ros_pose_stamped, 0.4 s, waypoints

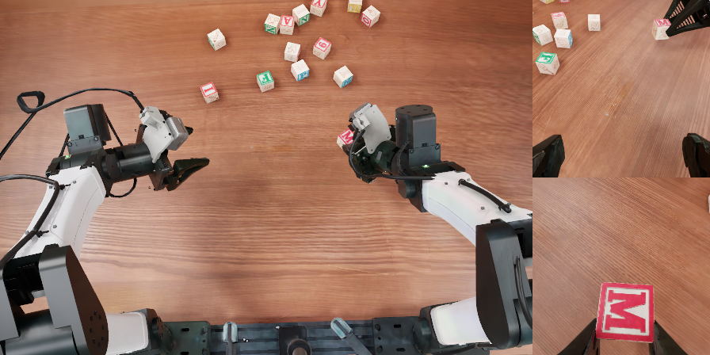R 363 -137 73, 54 45 -71, 60 -80 -5, 29. L 332 163 159, 37 -81 -45, -89 -44 7, 67. Camera 30 19 905, 31 2 -95, -2 -100 -3
right_pose: {position: {x: 0.3634, y: -0.1370, z: 0.0733}, orientation: {x: -0.880, y: -0.283, z: -0.354, w: 0.139}}
right_gripper: {position: 0.0289}
left_pose: {position: {x: 0.3322, y: 0.1631, z: 0.1586}, orientation: {x: 0.734, y: -0.433, z: 0.427, w: 0.302}}
left_gripper: {position: 0.0666}

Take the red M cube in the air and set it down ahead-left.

right_pose: {position: {x: 0.3498, y: -0.0814, z: 0.1196}, orientation: {x: -0.786, y: -0.460, z: -0.353, w: 0.216}}
right_gripper: {position: 0.0000}
left_pose: {position: {x: 0.3411, y: 0.1335, z: 0.1572}, orientation: {x: 0.649, y: -0.558, z: 0.390, w: 0.340}}
left_gripper: {position: 0.0660}
